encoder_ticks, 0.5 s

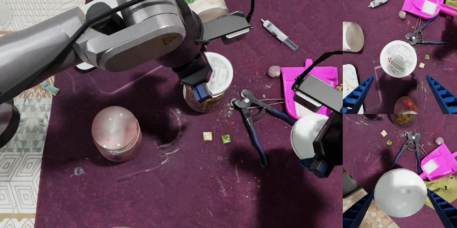R joints -84 -93 78 -119 81 -66 77, 336 -258 195, 8 15 -98, 87 -50 0, 99. L joints -78 30 -52 -81 -108 -82 -92, 450 -30 179, 17 -29 -94, -87 -50 0, 101. Camera 149 -18 849, 30 4 -95, 12 -99 0
1095,992,2940,688,2971,1299,2927,99,1157,2393,1461,1127,819,1119,1004,101

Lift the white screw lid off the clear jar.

1095,991,2940,689,2971,1299,2927,58,1099,2345,1376,1201,821,1131,725,101
